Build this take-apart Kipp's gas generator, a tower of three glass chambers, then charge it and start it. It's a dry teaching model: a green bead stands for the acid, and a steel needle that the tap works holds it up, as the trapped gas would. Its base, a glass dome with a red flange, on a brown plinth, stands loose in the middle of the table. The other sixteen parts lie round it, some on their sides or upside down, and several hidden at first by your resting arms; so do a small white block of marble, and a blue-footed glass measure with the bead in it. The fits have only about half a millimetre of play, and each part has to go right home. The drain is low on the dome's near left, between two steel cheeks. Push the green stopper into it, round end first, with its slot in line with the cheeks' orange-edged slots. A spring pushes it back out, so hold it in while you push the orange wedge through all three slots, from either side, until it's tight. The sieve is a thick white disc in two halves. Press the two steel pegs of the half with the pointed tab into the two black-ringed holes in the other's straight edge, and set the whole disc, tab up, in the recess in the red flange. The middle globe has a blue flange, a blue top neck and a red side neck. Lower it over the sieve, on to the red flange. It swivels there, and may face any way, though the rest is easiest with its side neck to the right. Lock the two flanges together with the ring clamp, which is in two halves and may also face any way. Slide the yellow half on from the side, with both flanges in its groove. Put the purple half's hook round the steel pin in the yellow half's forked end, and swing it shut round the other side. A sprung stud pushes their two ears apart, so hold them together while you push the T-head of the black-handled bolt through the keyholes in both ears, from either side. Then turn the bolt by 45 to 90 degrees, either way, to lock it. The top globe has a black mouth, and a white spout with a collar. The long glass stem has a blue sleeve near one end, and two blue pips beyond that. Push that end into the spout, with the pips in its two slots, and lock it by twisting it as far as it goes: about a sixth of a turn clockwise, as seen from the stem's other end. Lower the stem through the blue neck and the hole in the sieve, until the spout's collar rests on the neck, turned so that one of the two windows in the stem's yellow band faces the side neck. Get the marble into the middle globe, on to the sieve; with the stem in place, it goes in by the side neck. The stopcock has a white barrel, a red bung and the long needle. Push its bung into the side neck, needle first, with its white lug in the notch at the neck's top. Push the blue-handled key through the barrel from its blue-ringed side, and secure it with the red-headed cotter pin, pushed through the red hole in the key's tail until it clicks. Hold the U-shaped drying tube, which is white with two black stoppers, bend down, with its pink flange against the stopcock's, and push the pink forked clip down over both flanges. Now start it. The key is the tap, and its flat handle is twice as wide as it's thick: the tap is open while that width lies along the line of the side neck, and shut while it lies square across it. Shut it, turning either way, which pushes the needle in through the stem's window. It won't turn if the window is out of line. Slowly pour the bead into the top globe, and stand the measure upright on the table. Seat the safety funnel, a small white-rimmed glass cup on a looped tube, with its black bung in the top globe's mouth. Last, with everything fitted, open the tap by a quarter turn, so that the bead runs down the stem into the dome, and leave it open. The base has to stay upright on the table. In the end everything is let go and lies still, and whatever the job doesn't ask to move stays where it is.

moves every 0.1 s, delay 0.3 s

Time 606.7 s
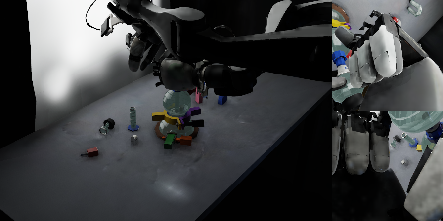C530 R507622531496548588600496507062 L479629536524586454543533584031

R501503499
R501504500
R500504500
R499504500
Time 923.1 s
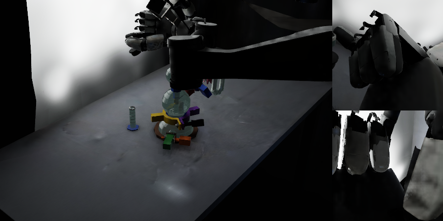C530 R512617613514598517590495457030 L474607533426567491485497599024

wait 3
R497496495504496495500 L512492499499504506490
R494493490509493490500 L524486499498508513490
R490492482510491489500 L535487499499510514490
R488492478510490488500 L538491498499510513490
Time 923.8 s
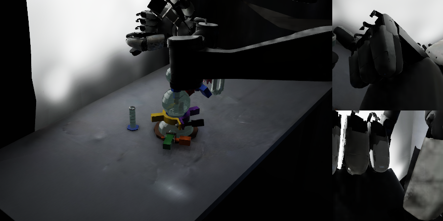C530 R512616613517597520591493459030 L475605533423564492487497599024

R492495485506493493500 L525497499499507507490
R491495483505493493500 L524499497500506507490
R491493481508491490500 L529496496502508512490
R493495485505495493500 L523500497501506508490
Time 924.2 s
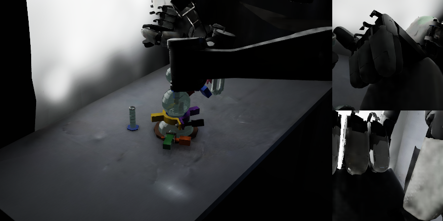C530 R509613607527590534593484468030 L488600533413549503501496600024

R491494481506494492500 L525510498501507505490
R489491476508491489500 L530511498504508509490
R487490470509489488500 L529521498504508509490
R486489467510488489500 L524532499503507505490
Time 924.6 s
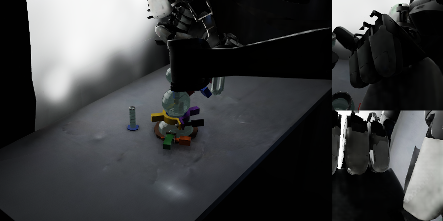C530 R507610602534583544593476474030 L496598532408536512511493599024

R485489464510488489500 L514534500501504503490
R486490463510489488500 L506533499500501501490
R487490462510489488500 L501521500
R487489460510488488500 L500509500
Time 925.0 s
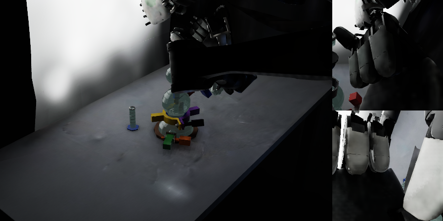C530 R503606592539570560591463483030 L506606532406525524522488597024

R487489459510488489500
R488489459509489489500
R492493472506493493500
R493493471506493494500
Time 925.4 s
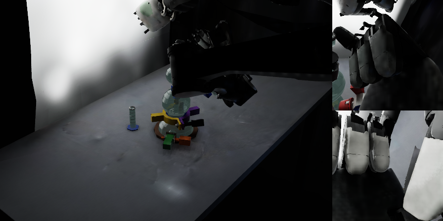C530 R498601579540553575586450490030 L507611531406525524522489597024

R492491466508490492500
R495493474507493493500
R495493470507492494500
R494491465508491492500
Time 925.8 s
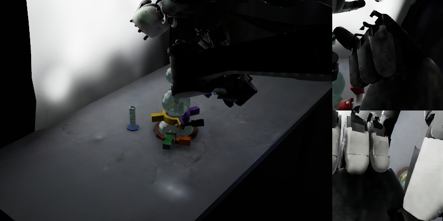C530 R496598569536541584580441494030 L507611531406525524522489597024

R495493470507493493500
R495493467507492494500
R496491464508491493500
R497492469507492494500
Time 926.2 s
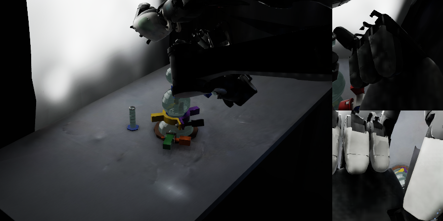C530 R494595558531529590575434496030 L507611531406525524522489597024

R497493466507492494500
R498492466508492493500
R499492468508493494500
R499496478504495497500
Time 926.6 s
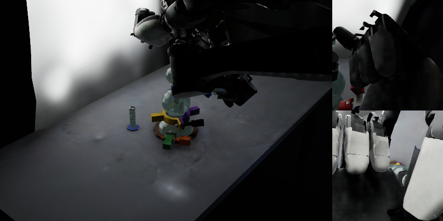C530 R493592547524517596569428496030 L507611531406525524522489597024

R500497482503496498500
R500496484504496497500
R501496485504497497500
R501497486503497498500
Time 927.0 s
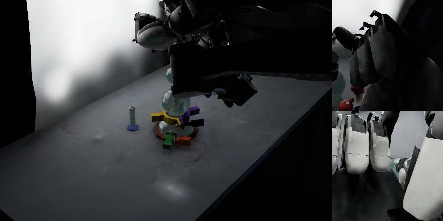C530 R492589537517509598565424496030 L507611531406525524522489597024

R500498487503497498500
R499498489503497498500
R500498491502498498500
R500498491502498499500
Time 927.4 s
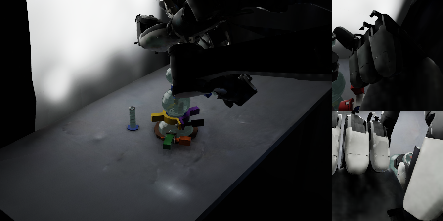C530 R493588533514504599562422494030 L507611531406525524522489597024

R500498490502498499500
R500499492
R500500495
hold
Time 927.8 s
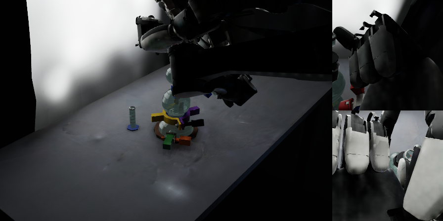C530 R492587531512501599561421494030 L507611531406525524522489597024

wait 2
L500497501500498499490
L501493502500496497490
L502497502501497498490
L503502502
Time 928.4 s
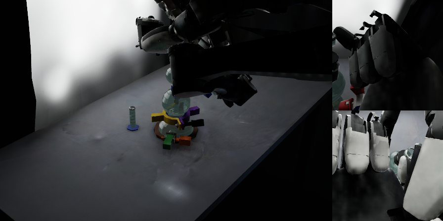C530 R492587529511500599561421494031 L506611531406525522520489597024

L502508501
L500510500
L499509499
L500508500
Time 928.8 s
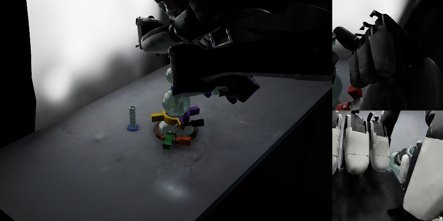C530 R492587529511500599561421494031 L507611532406526521518488598024

L500508500
L500509500
L500506500
L500503500
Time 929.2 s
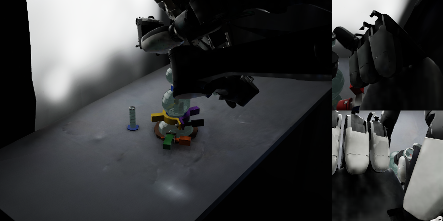C530 R492587529511500599561421494031 L507613532406526520518488598024

hold
hold
hold
hold
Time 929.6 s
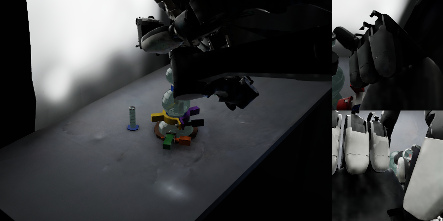C530 R492587529511500599561421494031 L507614532406526520517487598024

hold
L500501500499500499524
L500501500499500499524
L500501500500500499519
L501499500500501501512
L500499500500500501508
L500500500500500500506
L500500500500500500505
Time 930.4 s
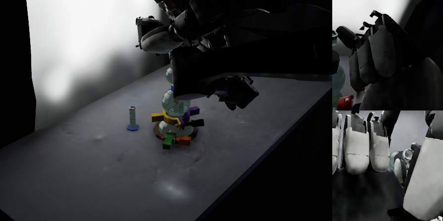C530 R492587529511500599561421494031 L506615532406527520517488598036

L500499500500500500505
L500499500500500500505
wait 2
L508496498
L515493497
L516493498
L515494499
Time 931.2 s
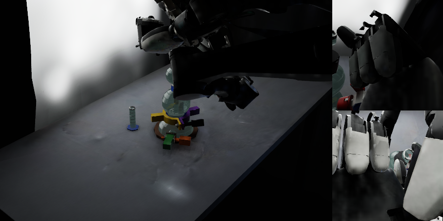C530 R492587529511500599561421494031 L507615531406527519517489598038

L513496498
L511496498
L510497499
L509497499
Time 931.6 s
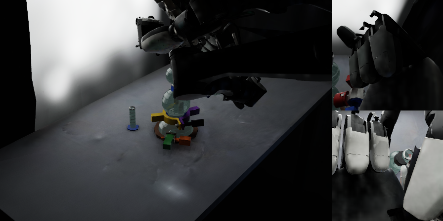C530 R492587529511500599561421494031 L512612530405526519517489598038

L509497499
L509497499
L507498500
L505499500
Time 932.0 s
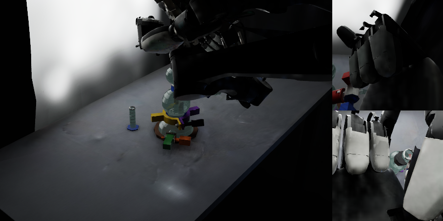C530 R492587529511500599561421494031 L515611529406526520517489598038

L502499500
hold
hold
hold
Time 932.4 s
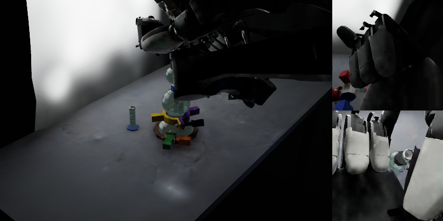C530 R492587529511500599561421494031 L516611529406527520518489598038

L504501506498503498500
L506502511495505496500
L510505516492508492500
L512506517491510490500
L514508516491511488500
L515509513491510487500
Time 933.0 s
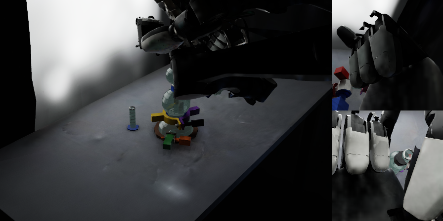C530 R492587529511500599561421494031 L518613533409535523522494597038

L514511508491508486500
L514512506491507486500
L514514502491506486500
L514515500492506485500
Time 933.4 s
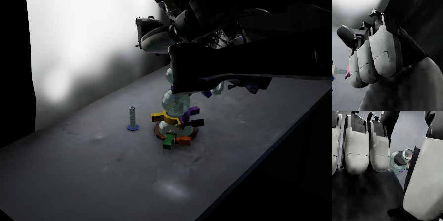C530 R492587529511500599561421494031 L524619538421555527534503594038

L515515498492504484500
L514516496492503484500
L515514494493503484500
L515515492493502484500
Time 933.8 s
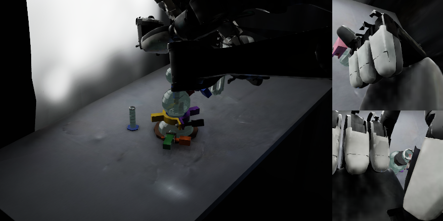C530 R492587529511500599561421494031 L530627537437575523541507591038

L515515490492501484500
L515515489492500484500
L516513489493500484500
L516512488493499484500
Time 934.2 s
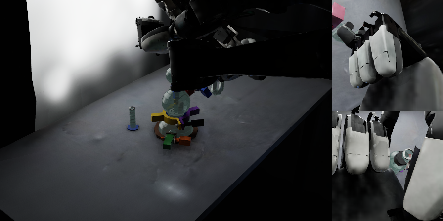C530 R492587529511500599561421494031 L536634534457589514545508589038

L517511487493499484500
L517510487493498484500
L517510486493497484500
L517509486493497484500
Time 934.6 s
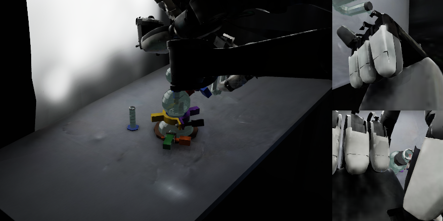C530 R492587529511500599561421494031 L543640529480598502545507589038

L518508486492497484500
L518506486492496484500
L517504486493496485500
L517504486493496485500
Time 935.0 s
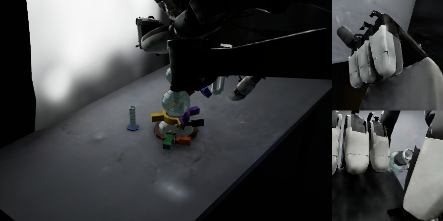C530 R492587529511500599561421494031 L551645522504599490543507590038

L518503486492495485500
L518502486492494485500
L518501487492494485500
L517500486492494485500
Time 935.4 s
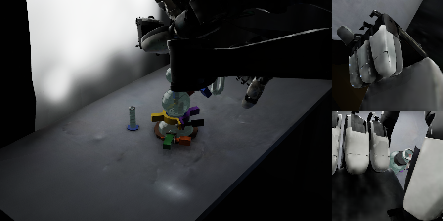C530 R492587529511500599561421494031 L559647516527594479539509592038

L517498487492494485500
L516498487492494485500
L516496488492493485500
L515496489492493486500
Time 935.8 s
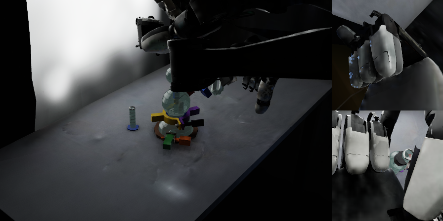C530 R492587529511500599561421494031 L567647510549582471533513593038

L508498494495496492500
L508497495496497493500
L509496494494495492500
L509496494494495492500
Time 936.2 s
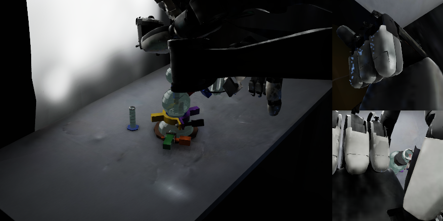C530 R492587529511500599561421494031 L573646506566568468528517594038

L505498496497498495500
L503499497498498496500
L504498497497497496500
L505498496496497495500
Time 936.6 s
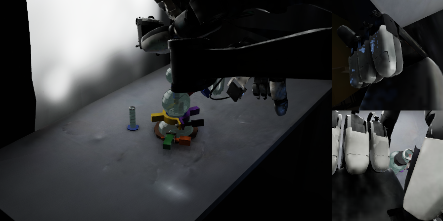C530 R492587529511500599561421494031 L577644504574559467525521594038

L505498496496497495500
L504498496497497495500
L503499497497498496500
L501500498
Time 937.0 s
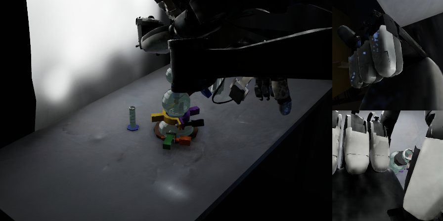C530 R492587529511500599561421494031 L579643503579552467524523594038

hold
hold
hold
L505497498496496495496
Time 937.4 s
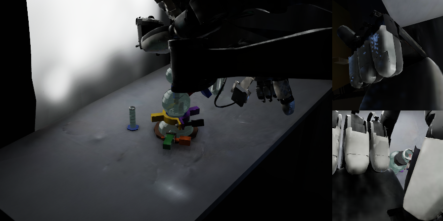C530 R492587529511500599561421494031 L580643502581548467523525594038

L511493494492493489500
L512490493490492486500
L511490494490492487500
L510490496490492488500
L510489496490492487500
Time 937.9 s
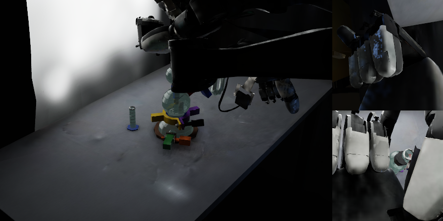C530 R492587529511500599561421494031 L585640499589533469520532593038

L509489496489491487500
L507489497489491488500
L506489498489492488500
L506488499489492488500
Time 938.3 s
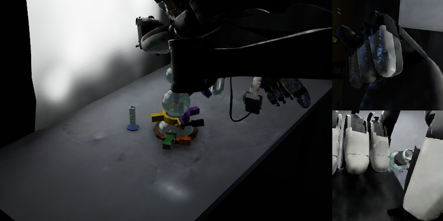C530 R492587529511500599561421494031 L590635497597511477517542589038

L505488500489492488500
L505488501489492488500
L504488502489491488500
L503488502488492488500
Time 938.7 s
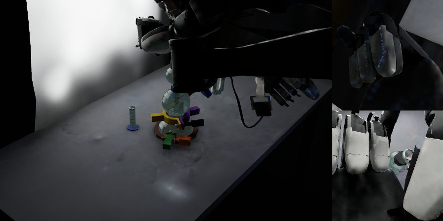C530 R492587529511500599561421494031 L594629496599490487516552584038

L502488502488492488500
L501488504488492489500
L500488505488492489500
L500488505489492488500
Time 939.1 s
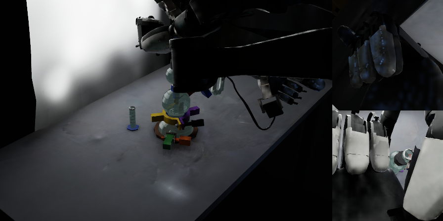C530 R492587529511500599561421494031 L596623497596471502518563576038

L499489505489492488500
L498489506488492488500
L496489507488492488500
L496490508488493489500
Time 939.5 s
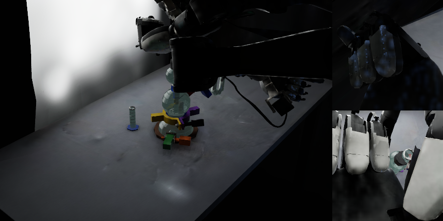C530 R492587529511500599561421494031 L597617498588456518522571567038

L495491508487493489500
L494490508488493488500
L494491508488493488500
L493492509488493489500
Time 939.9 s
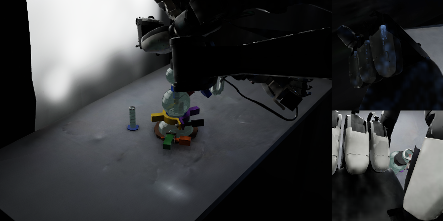C530 R492587529511500599561421494031 L596612502576446535529578556038

L492492510487493488500
L491492510488493488500
L490494510488493488500
L489495510488493488500
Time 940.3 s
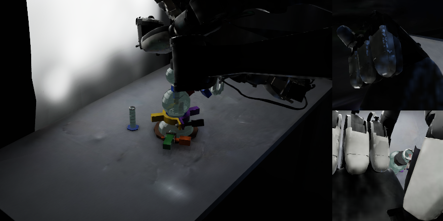C530 R492587529511500599561421494031 L594607505562441552539580545038

L489496510487493488500
L488496511487493488500
L489496510489494489500
L489498509491495491500
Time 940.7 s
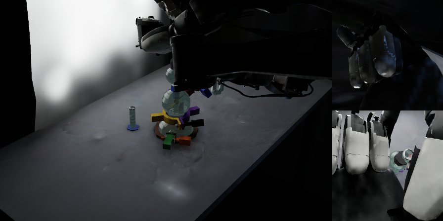C530 R492587529511500599561421494031 L591604509545442568550579535038

L491499507493496492500
L494500504496498496500
L495501503496499497500
L494500504495498495500
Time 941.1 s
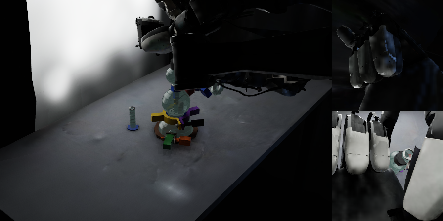C530 R492587529511500599561421494031 L587602513531446578559576529038

L493500505495497495500
L494500505495497495500
L494500505495497495500
L496501503497499497500
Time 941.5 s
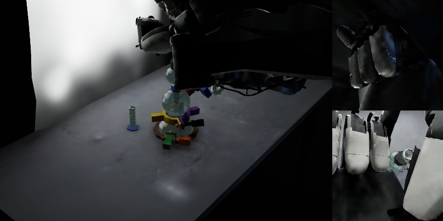C530 R492587529511500599561421494031 L585602514526449582562574526038

L498501501
hold
hold
hold
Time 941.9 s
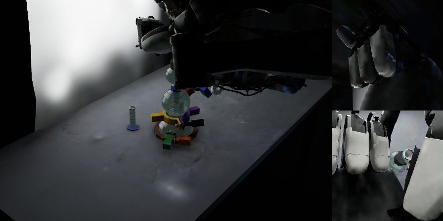C530 R492587529511500599561421494031 L584602516522451584565572524038

hold
L493500505495497495500
L487499509491495489500
L485500510489494487500
L486502510488495487500
L485503510489495486500
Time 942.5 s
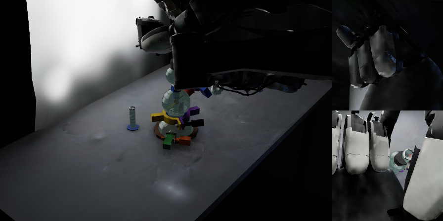C530 R492587529511500599561421494031 L581601517515455588570568522038

L484503510490495486500
L484505509489495487500
L483505509489495486500
L482506509490495486500
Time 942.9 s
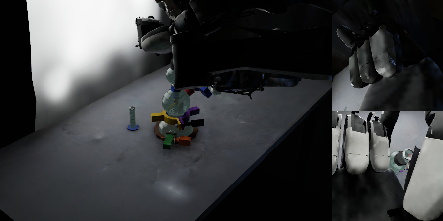C530 R492587529511500599561421494031 L575601522500469595581556518038

L482507509490495486500
L482508508490495486500
L482508507490495485500
L481510507490495485500
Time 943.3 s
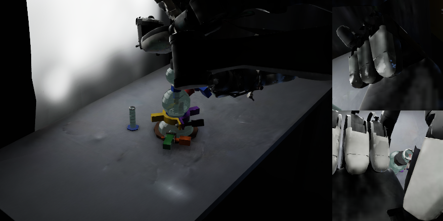C530 R492587529511500599561421494031 L567603526487485598590540518038

L481511507491495485500
L480512506491495485500
L480512506491495485500
L480513505492495485500
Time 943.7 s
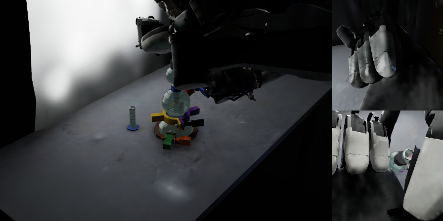C530 R492587529511500599561421494031 L559606529478503598595522521038

L480514505493494485500
L479516504493494484500
L479517503493495484500
L479518502494495484500
